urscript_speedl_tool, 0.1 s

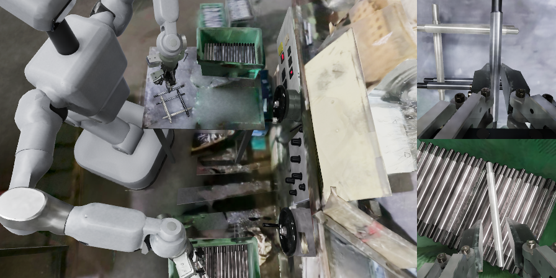R -30 979 -112, 27 90 -34, -87 7 -50, 28. L -187 1011 627, -16 98 -7, -40 0 92, 12. Camera 1113, 0 94 35, 100 0 0

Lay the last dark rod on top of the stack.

speedl(in_tool([-0.011, 0.005, 0.097, 0.00, 0.00, 0.00]), a=5) # right
rq_move(174) # right
speedl(in_tool([-0.017, 0.013, 0.088, 0.00, 0.00, 0.00]), a=5) # left
rq_move(255) # left
